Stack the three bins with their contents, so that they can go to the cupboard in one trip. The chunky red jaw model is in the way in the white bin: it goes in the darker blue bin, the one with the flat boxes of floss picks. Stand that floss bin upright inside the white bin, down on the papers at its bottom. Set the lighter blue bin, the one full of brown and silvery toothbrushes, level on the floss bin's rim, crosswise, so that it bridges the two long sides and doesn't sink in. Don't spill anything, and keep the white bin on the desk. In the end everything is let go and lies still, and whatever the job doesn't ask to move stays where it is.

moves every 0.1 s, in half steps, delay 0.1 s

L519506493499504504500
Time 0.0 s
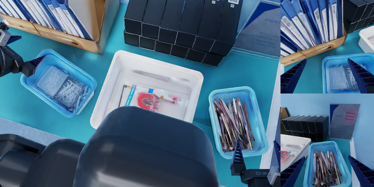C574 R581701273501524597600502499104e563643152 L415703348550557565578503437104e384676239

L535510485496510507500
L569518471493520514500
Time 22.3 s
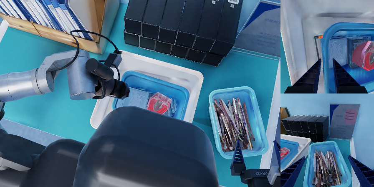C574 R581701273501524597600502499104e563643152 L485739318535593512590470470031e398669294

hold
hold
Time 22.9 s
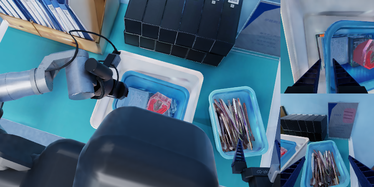C574 R585704275505526596600500495104e565647154 L483737317535593511591470470031e397667294

R570546569483522490486 L475422492
R567540572473516484475 L472412495
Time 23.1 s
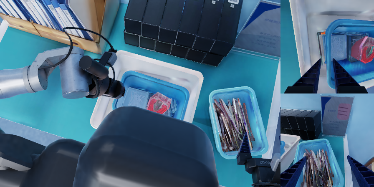C574 R593709282515532594599495486091e572652158 L480729316534593511591470471031e393662294

R564540567461510483481 L469410493
R537520549455500484476 L444428507
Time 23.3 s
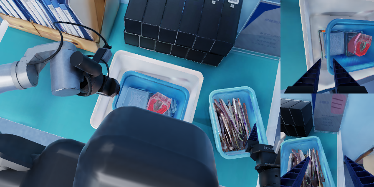C574 R601714289522545587598487483075e584653167 L476720315535593511591470471031e389655294

R517510527451494485485 L422448519e435430454
R503502514450492488481 L410470528e438430441
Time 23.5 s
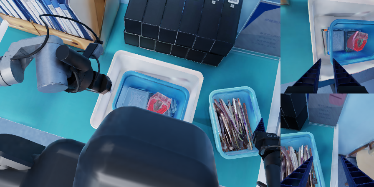C574 R603716291523560577597479487061e597646179 L468714316535593511590470469031e383648290

R502498508449492492487 L409480531
R501496506450494498483 L428490526
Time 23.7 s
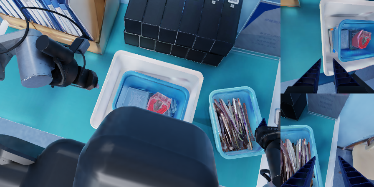C574 R602717291522574564597476494049e606637192 L459712319535593511590469469031e378640285

R507494504451496500488 L451494518
R505494505454496513494 L479496507
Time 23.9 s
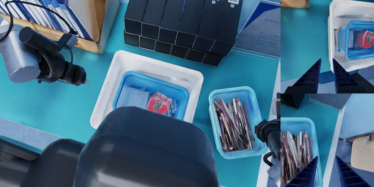C574 R603717290521585548597476501039e610632203 L453712321535593511590470469031e375635281

R504492507459496524500 L495498503
R506494507469496534500 L502500501
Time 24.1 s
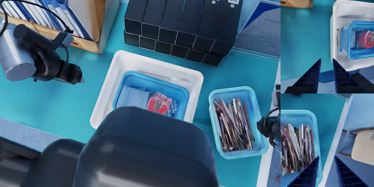C574 R602717290512594533599485507038e611633209 L452712321535593512591470470031e375633281

R504496507475496543500
R509496502484498543500
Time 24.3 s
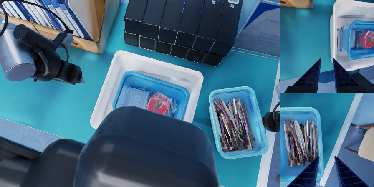C574 R602717290495597524599502511038e611636213 L452712321535593512591470470031e375633281

R505496503492498545500
R505498503496498534500
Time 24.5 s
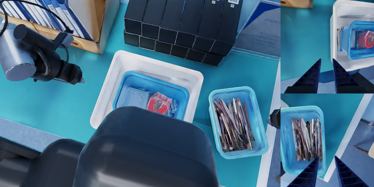C574 R601716290478596520597520513038e611639216 L452712321535593512591470470031e375633281

R505498505497500523500
R500498502499500513500
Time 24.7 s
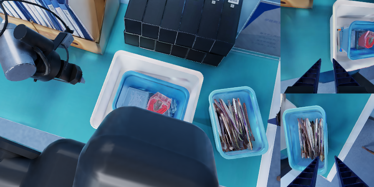C574 R602716290470593519595528513038e611641217 L453712321535593512590470470031e375633281

hold
hold
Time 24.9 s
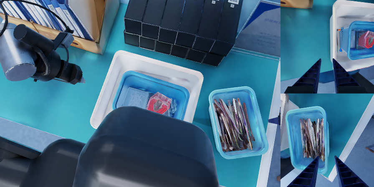C574 R602716290469593519595529512038e611642218 L453712321535593512590470470031e375633281

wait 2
R493516506
R488534509
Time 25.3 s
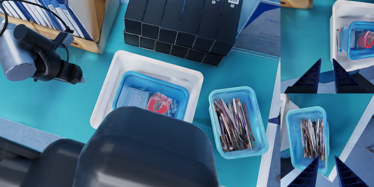C574 R602717291468593519595530512038e610643219 L453712321535593512590470470031e375633281

R480556511
R477568514
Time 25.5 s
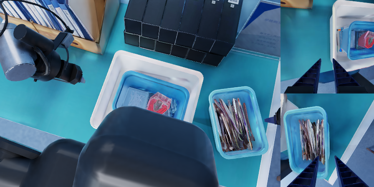C574 R600723292469593519595529512038e610647220 L453712321535593512590470470031e375633281

R474570512
R476568512
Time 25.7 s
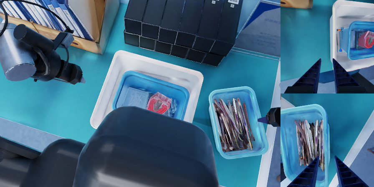C574 R597730293468593519595530512038e608651221 L453712321535593512590470470031e375633281

R482554509
R487540507
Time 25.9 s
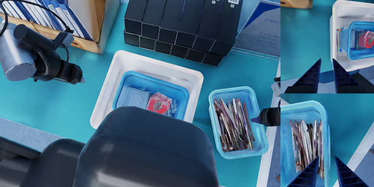C574 R595736294468593519595530512038e607655223 L453712321535593512590470470031e375633281

R495520505500500500461
R498506500500500500461
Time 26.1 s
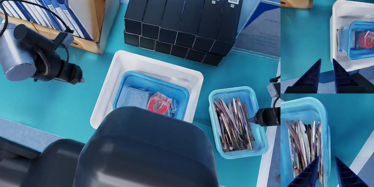C574 R594738295468593519595530512024e606656223 L453712321535593512590470470031e375633281

R500500500500500498476
R502500500500500498491
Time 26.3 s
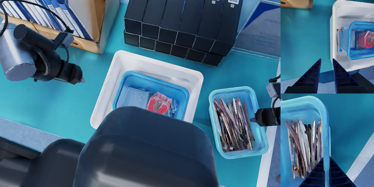C574 R594738295468593519595530512010e606656223 L453712321535593512590470470031e375633281

R502500500500500500491
R502500500500500500491
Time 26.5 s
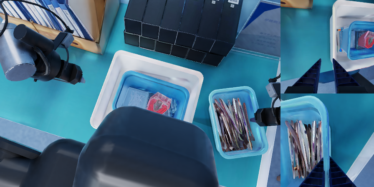C574 R594738295468593519595530512010e606656223 L453712321535593512590470470031e375633281

hold
hold
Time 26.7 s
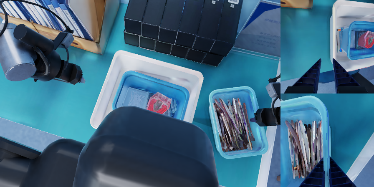C574 R594738295468593519595530512010e606656223 L453712321535593512590470470031e375633281

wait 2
R500486500
R500472500
R499442502
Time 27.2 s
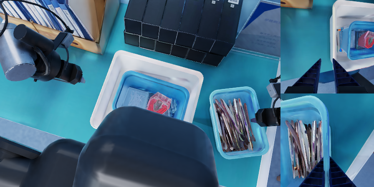C574 R595737294469594518595529511010e607655223 L453712321535593512590470470031e375633281

R496416507
R495390512
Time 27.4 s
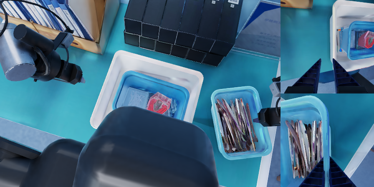C574 R595729294469593517595529511010e608651222 L453712321535593512590470470031e375633281

R493374512
R467378516506502499491
